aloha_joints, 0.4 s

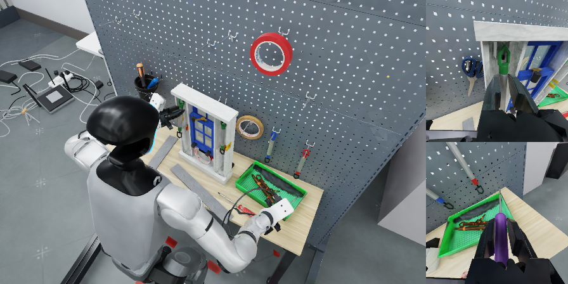R joints -12 -53 29 17 87 -21 -12, 295 -338 100, 85 -26 -45, -42 -86 -29, 19. L joints -29 60 -17 -32 -64 16 23, 349 114 303, 92 -37 -12, -37 -93 5, 15. Camera -223 -360 1014, 55 32 -77, 51 -86 0
[-0.499, 1.040, -0.289, -0.551, -1.124, 0.271, 0.400, 0.18, -0.211, -0.933, 0.513, 0.302, 1.523, -0.359, -0.217, 0.23]

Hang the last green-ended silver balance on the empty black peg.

[-0.543, 1.004, -0.327, -0.480, -1.083, 0.270, 0.371, 0.00, -0.285, -0.839, 0.541, 0.298, 1.499, -0.351, -0.640, 0.00]
